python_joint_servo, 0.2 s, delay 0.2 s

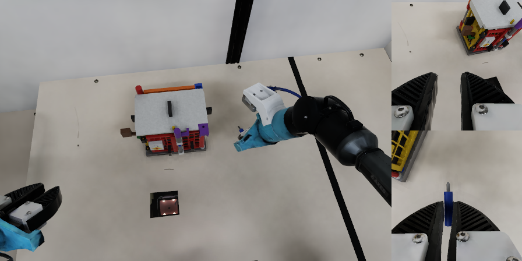R joints 7 96 -62 20 43 -29, 368 -183 71, 29 26 -92, 43 -89 -12, 9. L joints 25 52 -39 -50 62 58, 253 231 199, 65 -44 -62, -36 -90 26, 23. Camera 119 -21 686, 41 -5 -91, -13 -99 0
right.servo_j([0.115, 1.675, -1.088, 0.344, 0.754, -0.512])
right.gripper.move(0.009)
left.servo_j([0.439, 0.910, -0.676, -0.875, 1.076, 1.013])
left.gripper.move(0.023)

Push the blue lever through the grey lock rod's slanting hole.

right.servo_j([0.250, 1.554, -0.979, 0.475, 0.711, -0.307])
right.gripper.move(0.000)
